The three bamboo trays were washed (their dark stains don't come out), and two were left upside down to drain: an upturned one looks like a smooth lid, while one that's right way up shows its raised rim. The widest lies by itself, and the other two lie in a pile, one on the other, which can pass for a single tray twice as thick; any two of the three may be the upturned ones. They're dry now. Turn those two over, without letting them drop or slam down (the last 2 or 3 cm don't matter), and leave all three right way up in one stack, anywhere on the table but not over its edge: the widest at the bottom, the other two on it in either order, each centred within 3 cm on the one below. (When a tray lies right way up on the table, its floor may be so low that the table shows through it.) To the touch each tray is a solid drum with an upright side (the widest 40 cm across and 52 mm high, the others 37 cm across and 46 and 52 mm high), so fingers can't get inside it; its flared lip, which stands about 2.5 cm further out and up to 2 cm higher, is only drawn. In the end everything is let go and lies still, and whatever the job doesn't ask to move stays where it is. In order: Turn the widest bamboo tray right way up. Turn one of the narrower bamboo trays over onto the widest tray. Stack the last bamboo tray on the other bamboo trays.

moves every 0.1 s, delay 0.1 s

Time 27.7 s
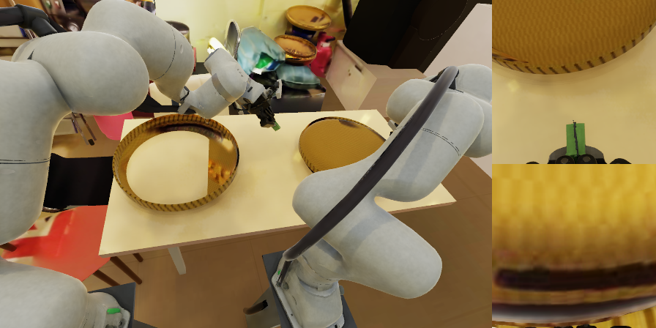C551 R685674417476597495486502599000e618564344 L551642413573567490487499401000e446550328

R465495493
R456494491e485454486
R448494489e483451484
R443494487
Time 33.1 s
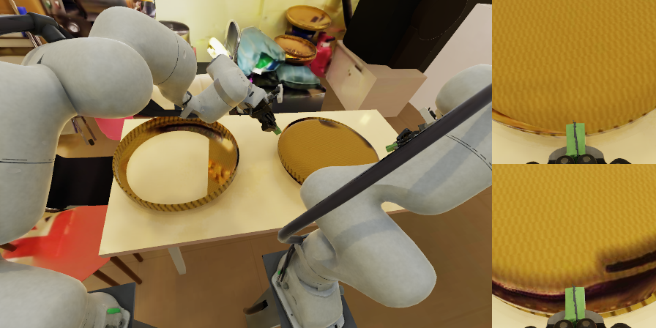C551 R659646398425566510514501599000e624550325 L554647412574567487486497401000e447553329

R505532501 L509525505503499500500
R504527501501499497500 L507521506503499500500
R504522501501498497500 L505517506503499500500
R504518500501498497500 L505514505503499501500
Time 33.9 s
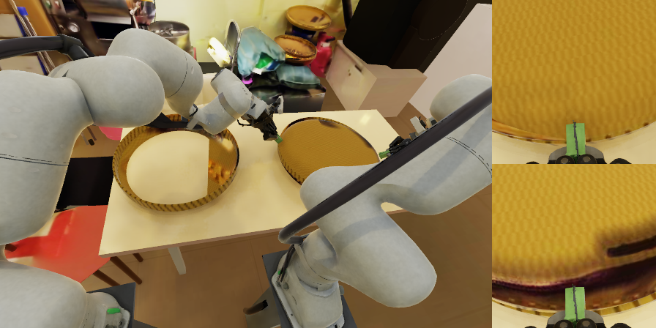C551 R658656399425565511515502599000e626555327 L557657411574566487486497401000e450560332

R497511498501498497500 L508506504503499502500
R498510496501499497500 L506505504503499502500
R499509496501499497500 L504504504503499502500
R500508495501499497500 L502504504503499502500
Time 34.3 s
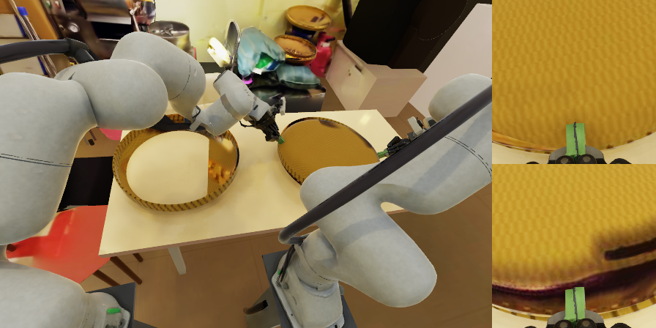C551 R657657400425566510515502599000e626555328 L559658411575565487485497401000e451561332

R500507495501499498500 L501504504503499502500
R500506495501498498500 L501504504503499502500
R500505495 L501504503502499502500
R500503496 L501504501
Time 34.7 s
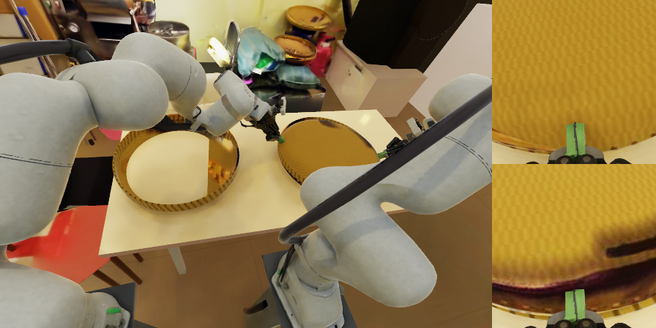C551 R657658399426566511515501599000e626555328 L560658412575566489486498401000e451561332

R500501497 L499503501
R500499497 L498502501
R500498498 L498501501
R500497498 L498500500
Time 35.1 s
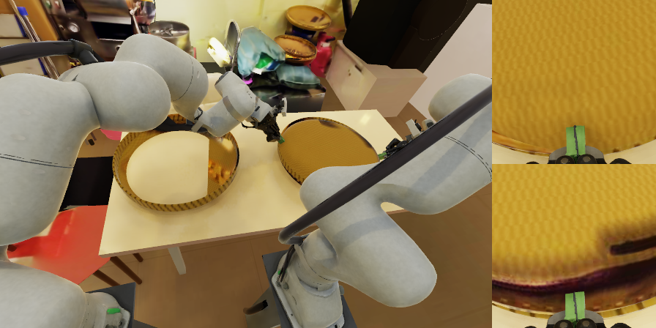C551 R657659399426566511514500599000e626555328 L560659412574566490487499401000e452561332

R500498498
R500498497
R500499498
hold
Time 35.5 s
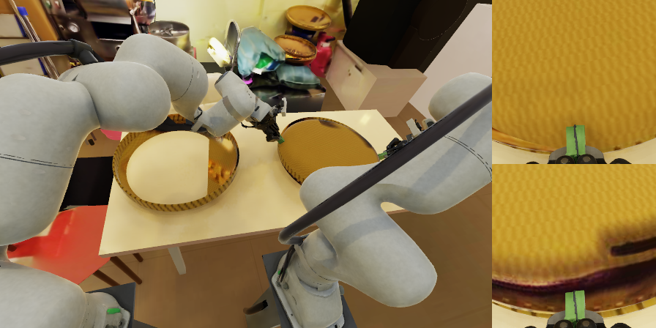C551 R658659399426567510514500599000e626555328 L560659412574567490487500401000e452561332

hold
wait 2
R495500501 L505499499
R490500501 L510499498
R484500502 L516499498
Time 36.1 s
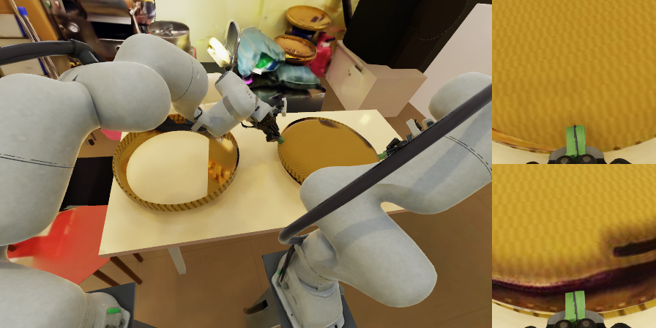C551 R657659398426567509513501599000e626554328 L560659412574567490487499401000e452562332

R479499503 L521500498
R476497504 L524500499
R470497504 L529500497
R469492504 L529495496
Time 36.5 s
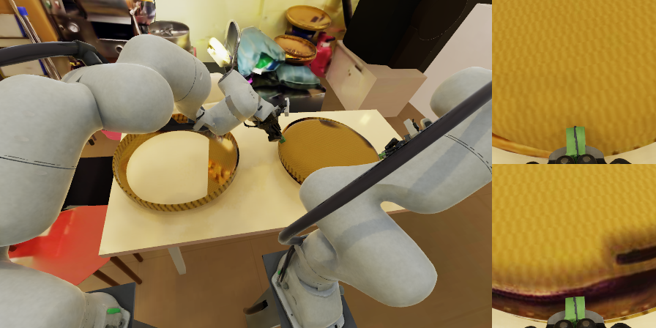C551 R656659398429569510514500599000e624551327 L561659412572568490487500401000e453562331

R469487504500499504500 L528490494
R469477504500499506500 L528479492499501497500
R469467505500499506500 L528469491499501496500
R462457506501498512500 L522456489498501491500
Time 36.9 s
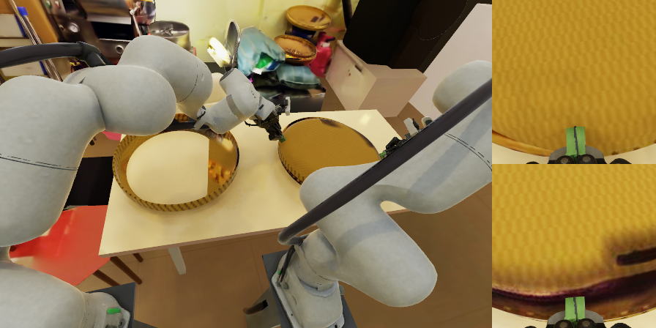C551 R656657398431572511515499599000e622548326 L562658414571570491488500401000e454562331

R455449506501498518500 L515446485497501486500
R442452507501497522500 L502446481496500482500
R433457511501498524500 L491448474495500479500
R428462515502498524500 L485454469496501480500
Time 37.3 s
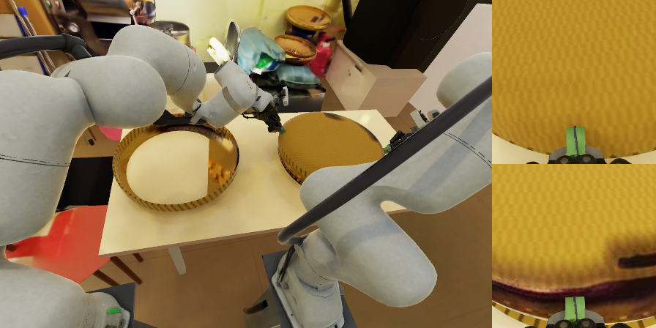C551 R652647396427568509512500599000e620544325 L559649417576564494491501400000e449558331

R424466516502499523500 L481459466497501482500
R423466515501499522500 L480462465497501483500
R436470512501500519500 L494468467498502487500
R438469511501500518500 L496469467498502487500
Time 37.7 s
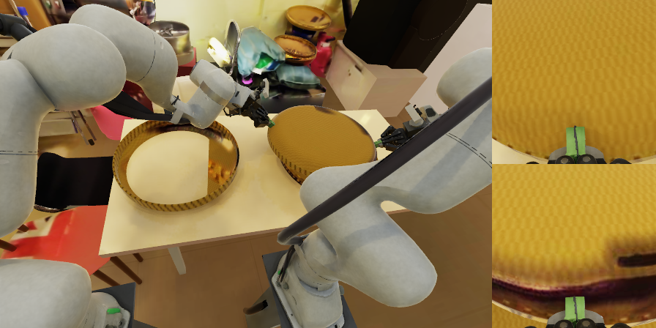C551 R640642398419558507509500600000e619542325 L546642416584554495494500400000e436551331

R436468511501500518500 L494469468499502487500
R430465511501499519500 L488467468499501486500
R425465511501498519500 L484465468499501485500
R437469511500499516500 L496468470499502488500
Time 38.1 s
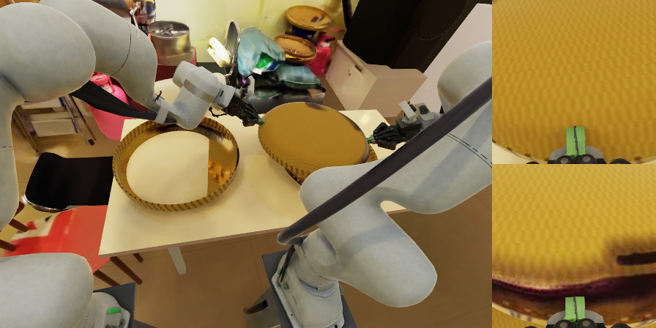C551 R629638399414551506507500600000e617540325 L536638414588548496496500400000e427547329

R436469510500499516500 L495468470499502488500
R434468510500499516500 L494468471499501487500
R430467510500498517500 L490467472500501486500
R425465510500498518500 L486465471500500485500
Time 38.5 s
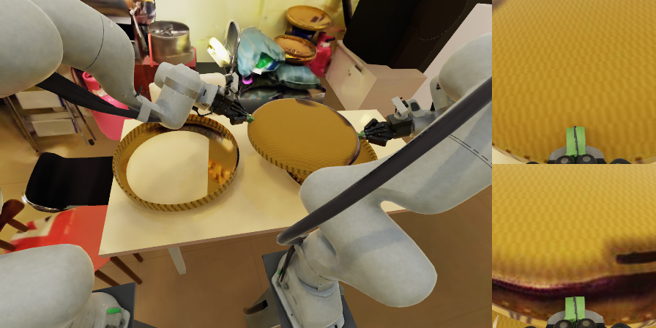C551 R619634400411545505505500600000e614537324 L525635413591542498498499400000e419543326

R422465510499497518500 L484463472500500485500
R436469509499498516500 L497467474501501488500
R438470508499498515500 L499468474501501488500
R437468508499498516500 L499466475501501487500
